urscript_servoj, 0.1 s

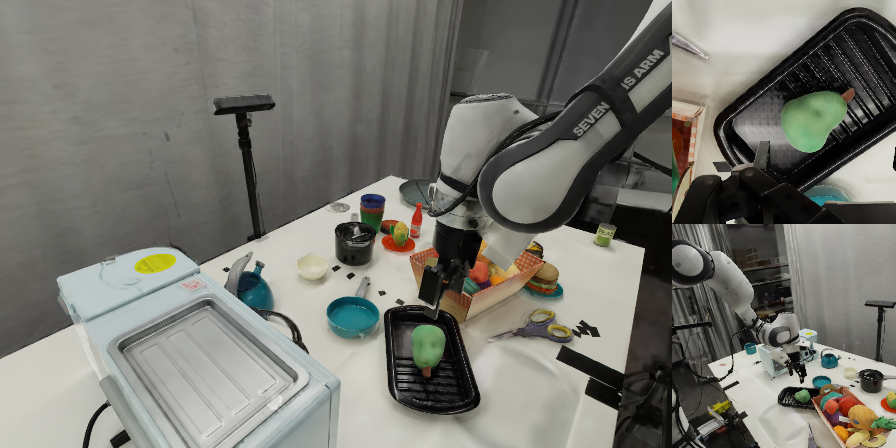R joints 5 19 -1 -131 0 151 8, 527 40 146, -1 0 -100, 6 100 0, 88. Camera 365 543 561, 56 -68 -47, -77 -64 2
servoj([0.0869, 0.3351, -0.0132, -2.2881, 0.0069, 2.6278, 0.1336])
rq_move(0)

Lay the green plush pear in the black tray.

servoj([0.0866, 0.3454, -0.0133, -2.2821, 0.0075, 2.6311, 0.1300])
